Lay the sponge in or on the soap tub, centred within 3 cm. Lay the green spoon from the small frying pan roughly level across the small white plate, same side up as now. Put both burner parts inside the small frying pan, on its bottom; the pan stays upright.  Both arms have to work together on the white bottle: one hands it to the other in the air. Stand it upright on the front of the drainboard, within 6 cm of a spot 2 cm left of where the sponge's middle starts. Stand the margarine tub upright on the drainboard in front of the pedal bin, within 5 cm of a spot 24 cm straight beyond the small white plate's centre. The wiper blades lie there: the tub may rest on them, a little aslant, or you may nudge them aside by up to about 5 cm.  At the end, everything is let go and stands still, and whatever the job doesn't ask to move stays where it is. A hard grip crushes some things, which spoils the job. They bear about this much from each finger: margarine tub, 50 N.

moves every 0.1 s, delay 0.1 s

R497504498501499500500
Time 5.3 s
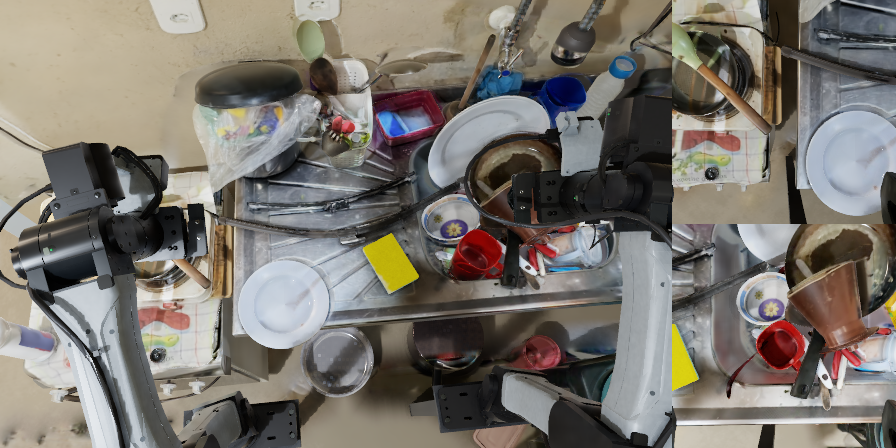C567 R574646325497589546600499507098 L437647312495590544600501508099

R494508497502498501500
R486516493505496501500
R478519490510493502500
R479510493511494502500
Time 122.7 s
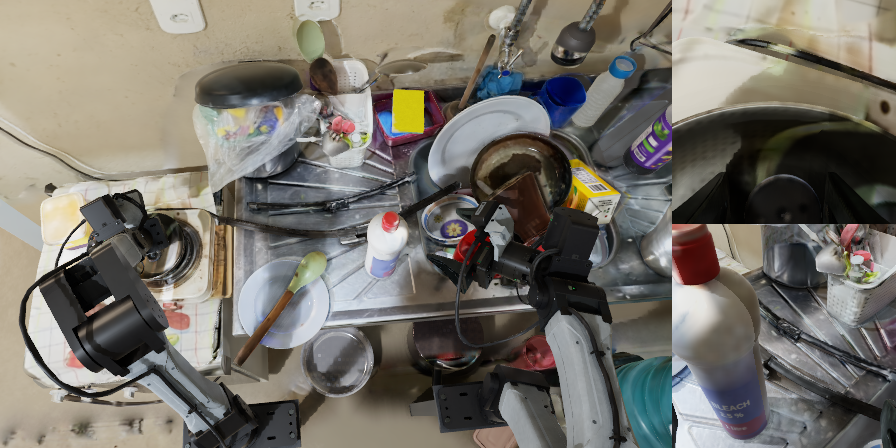C567 R543673321423536553557503582097 L394727344483585549594499534046

L486437499504501506500
L469430503508502512540
L456431504509504517540
L448445501509504519533
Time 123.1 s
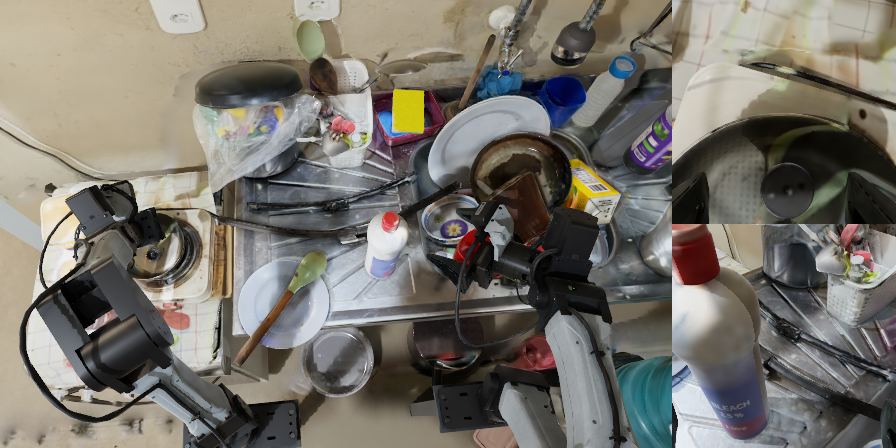C567 R543673321423536553557503582097 L391714344479583552594502533075

L447456501508505519514
L452462503508506519507
L450469508510507519500
L448479510511507519500
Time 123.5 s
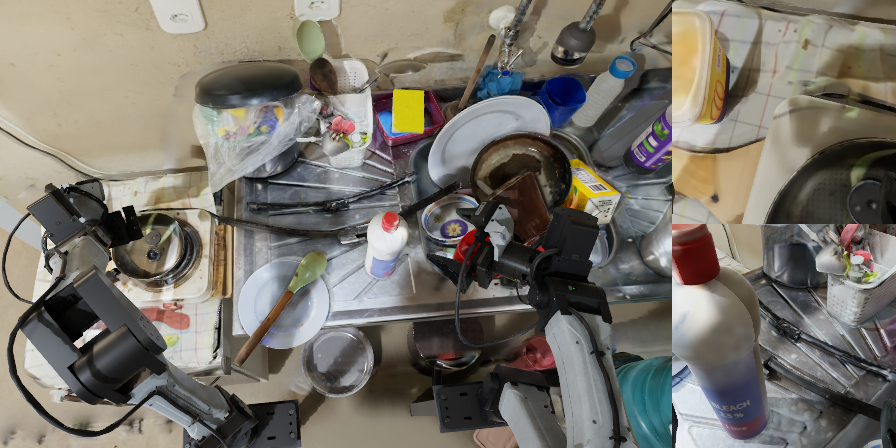C567 R543673321423536553557503582097 L377707342469577556594514533098

L450490511510507518500
L464493510508506513500
L470491511508506512500
L472486512508506512500
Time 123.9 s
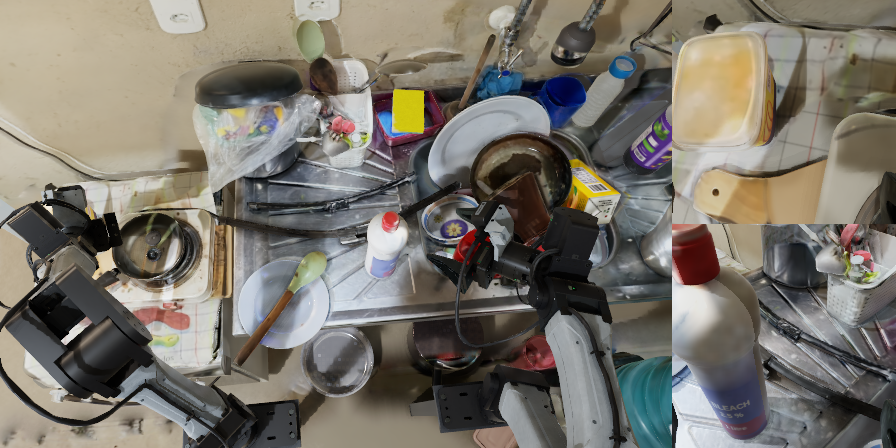C567 R543673321423536553557503582097 L366709341462571560592523531098

L471488511508506511500
L472491509507505510500
L475490508507504509500
L478488508507504509500
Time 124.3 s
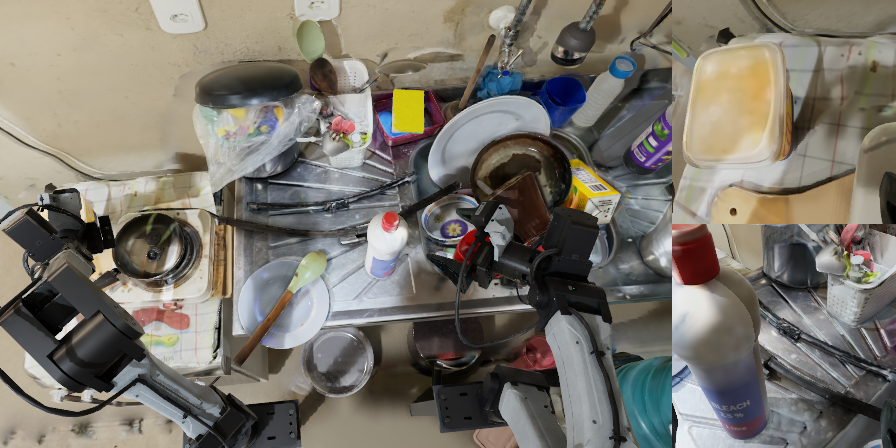C567 R543673321423536553557503582097 L361711342460567562592527530098

L481485509506504508500
L482485508506504507500
L482486507506503507500
L481488506506503507500
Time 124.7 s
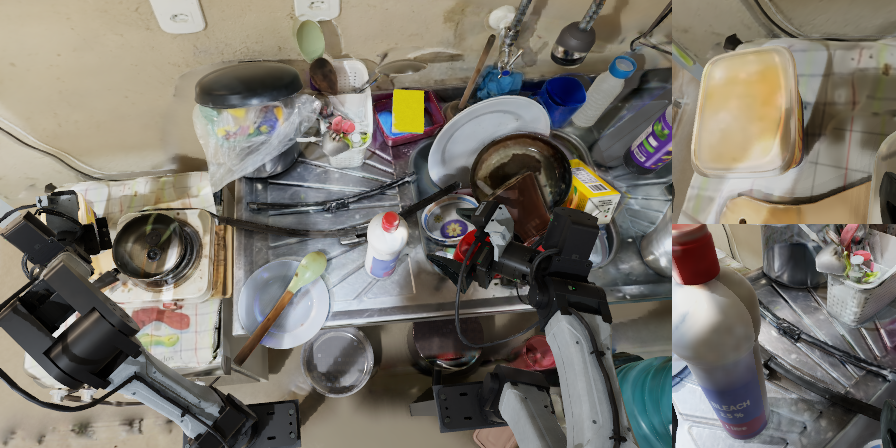C567 R543673321423536553557503582097 L358712342459565564591529529098

L481490506505503507500
L484489506505503506500
L486486506504503506500
L488484506504503505500
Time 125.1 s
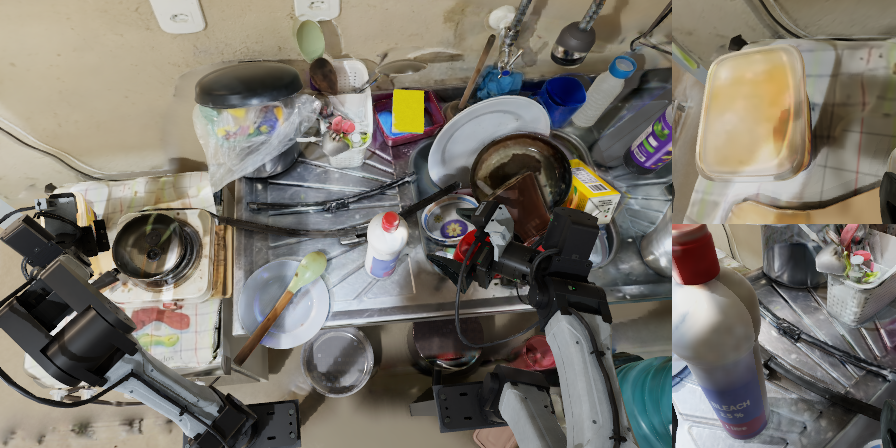C567 R543673321423536553557503582097 L356714342458563565591530529098

L488484506504503505500
L488484506504503505500
L489485505504502505500
L490488504504502504500
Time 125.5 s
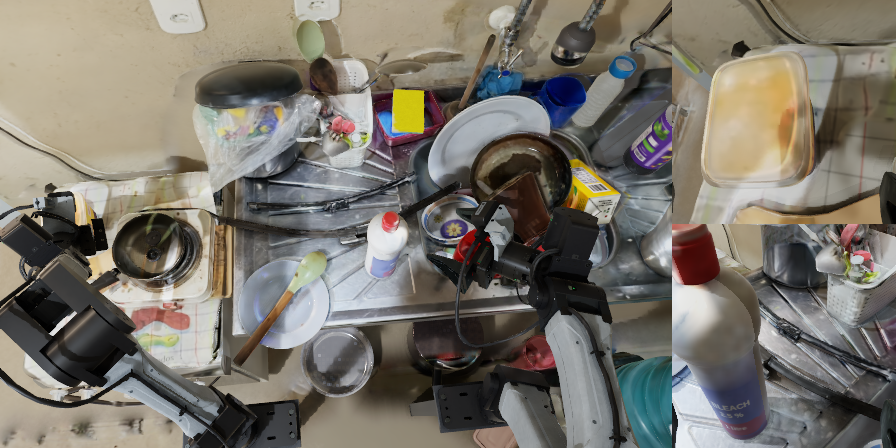C567 R543673321423536553557503582097 L355712343457562566590532528098

L495493503502501502500
L498497502
hold
hold
